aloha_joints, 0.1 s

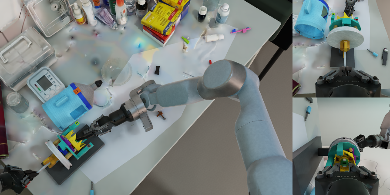R joints 1 63 -100 60 -33 26 62, 493 34 120, 12 99 -1, 2 0 100, 22. L joints -27 -32 93 -87 -50 16 49, 473 204 124, 1 -49 -87, -99 -14 6, 4. Camera 126 24 1280, 28 -21 -94, -59 -81 0
[-0.477, -0.554, 1.617, -1.526, -0.870, 0.286, 0.862, 0.04, 0.014, 1.102, -1.748, 1.049, -0.580, 0.457, 1.076, 0.21]

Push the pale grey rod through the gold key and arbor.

[-0.473, -0.569, 1.611, -1.532, -0.881, 0.301, 0.847, 0.00, 0.014, 1.102, -1.749, 1.049, -0.580, 0.457, 1.076, 0.13]
